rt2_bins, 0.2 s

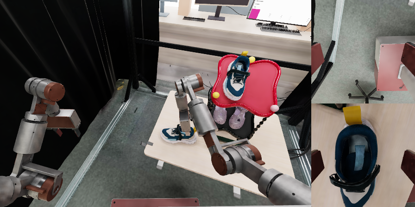R 543 -183 135, -2 -26 -97, -100 8 0, 84. L 465 423 198, -3 2 -100, -2 -100 -2, 84. Base. Camera 60 -2 830, 69 -1 -72, -1 -100 0

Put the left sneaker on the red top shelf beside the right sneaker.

0 130 127 122 128 128 128 0 128 128 128 128 128 128 0 128 128 128
